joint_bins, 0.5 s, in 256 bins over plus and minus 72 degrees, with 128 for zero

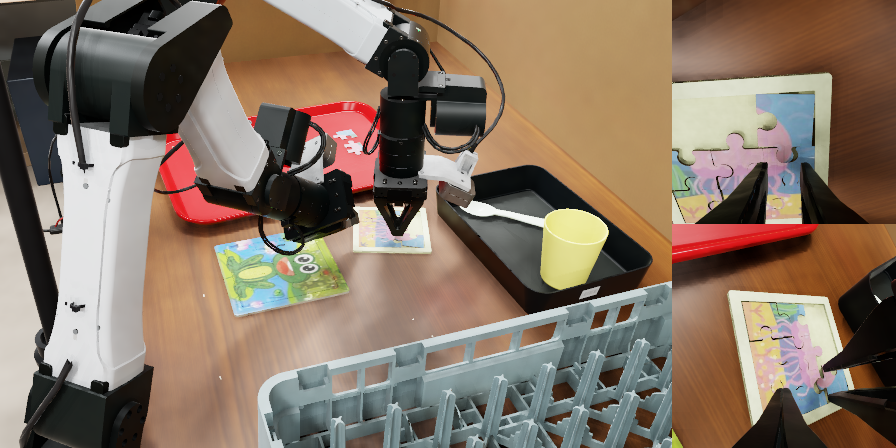R joints 52 114 52 24 22 -29, 338 91 44, 73 36 -59, 68 -47 56, 0. L joints -22 129 100 -60 0 -1, 400 76 33, 2 -1 -100, -37 -93 1, 19. Camera 101 -631 570, 23 78 -58, 96 -28 0

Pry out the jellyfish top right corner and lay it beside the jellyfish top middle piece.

128 130 128 128 128 128 0 128 128 128 128 128 128 48
